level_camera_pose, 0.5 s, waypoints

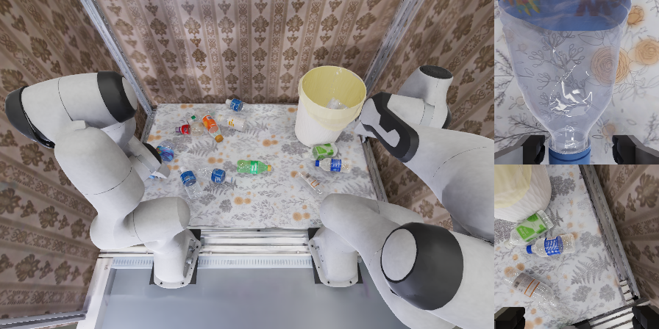R 435 643 443, 1 100 -2, 94 -2 -34, 78. L -460 915 472, 0 100 0, 97 0 -26, 51. Camera 952, -2 87 49, 100 3 0
R609661361501600498594498466078 L385729368500600500597500474051

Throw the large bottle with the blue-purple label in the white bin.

L384731369500600500597500474034
